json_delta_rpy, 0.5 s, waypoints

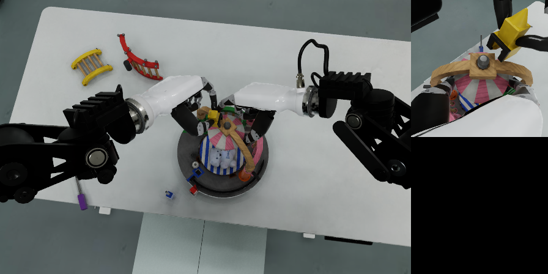R 386 -28 162, -55 54 -64, 70 71 0, 72, tips -26 118 206, -29 201 209, -39 127 163, -60 130 156, -82 134 150. L 390 8 230, -17 -78 -61, 98 -16 -7, 14, tips 28 118 189, 30 170 199, 37 127 148, 58 132 142, 80 136 135. Camera 184 -1 773, 29 4 -96, 9 -100 -1

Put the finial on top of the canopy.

{"right": {"position": {"x": 0.1, "y": 0.0, "z": -0.2}, "rotation": {"roll": -0.1, "pitch": -0.1, "yaw": 0.0}, "grip": 0.30, "thumb": {"thumb_x": 0.0, "thumb_y": -0.1, "thumb_z": 0.0}, "index": {"index_x": -0.1, "index_y": -0.3, "index_z": 0.2}, "middle": {"middle_x": 0.1, "middle_y": 0.0, "middle_z": -0.1}}, "left": {"position": {"x": -5.8, "y": -2.4, "z": 4.8}, "rotation": {"roll": 10.8, "pitch": -5.2, "yaw": 0.3}, "grip": 0.00, "thumb": {"thumb_x": 0.0, "thumb_y": -0.2, "thumb_z": 0.0}, "middle": {"middle_x": 0.0, "middle_y": 0.0, "middle_z": -0.1}}}
